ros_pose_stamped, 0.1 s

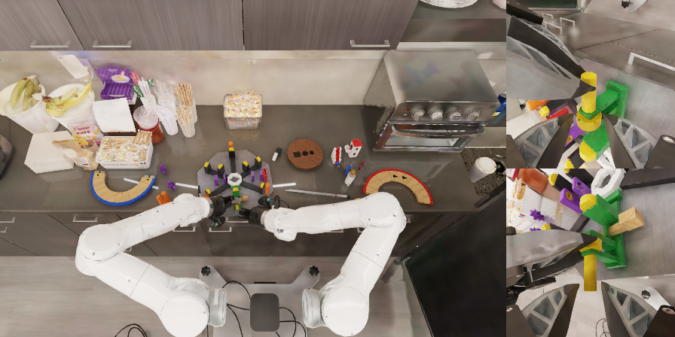R 383 89 67, 41 67 -61, 8 -70 -71, 22. L 427 104 64, 41 -62 -67, -8 71 -70, 31. Camera -111 26 1234, 51 1 -86, 1 -100 -1
right_pose: {position: {x: 0.3829, y: 0.0892, z: 0.0674}, orientation: {x: -0.897, y: 0.044, z: -0.212, w: 0.385}}
right_gripper: {position: 0.0221}
left_pose: {position: {x: 0.4271, y: 0.1036, z: 0.0641}, orientation: {x: -0.115, y: 0.906, z: -0.366, w: 0.181}}
left_gripper: {position: 0.0314}

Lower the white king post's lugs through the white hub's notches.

right_pose: {position: {x: 0.3778, y: 0.0802, z: 0.0753}, orientation: {x: -0.898, y: 0.045, z: -0.208, w: 0.384}}
right_gripper: {position: 0.0480}
left_pose: {position: {x: 0.4220, y: 0.1108, z: 0.0751}, orientation: {x: -0.115, y: 0.906, z: -0.366, w: 0.180}}
left_gripper: {position: 0.0709}
